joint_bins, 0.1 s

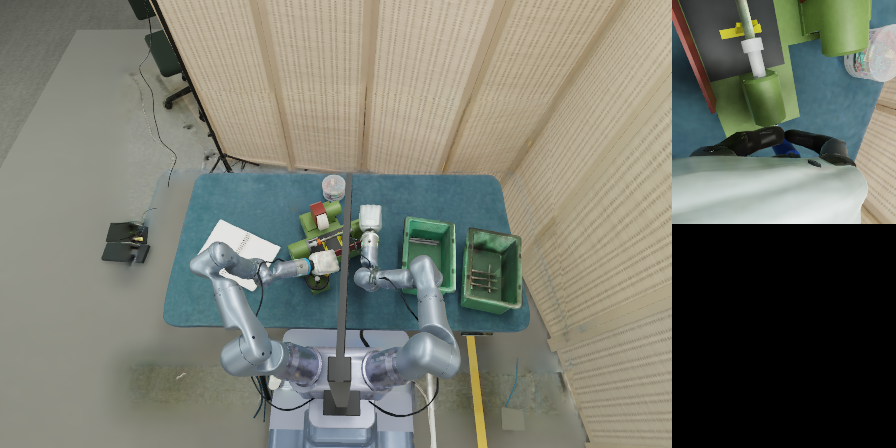R joints 73 -106 25 -72 -15 80 -57, 554 -73 162, 34 7 -94, 91 21 35, 0, tips 2 108 95, -19 116 128, -26 79 87, -42 75 79, -59 69 78. L joints -67 -74 3 -95 83 34 25, 361 71 95, 6 6 -100, 16 -99 -5, 17, tips 1 94 114, 21 114 143, 30 69 105, 44 68 91, 58 62 77. Camera -152 -7 1407, 48 3 -88, 3 -100 -2

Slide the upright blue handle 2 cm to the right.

126 130 127 128 127 126 129 0 128 128 128 128 128 128 128 128 128 128 128 128 128 128 128 128 128 128 128 128 128 128 99 128 128 128 128 128 128 128 128 128 128 128 128 128 128 128
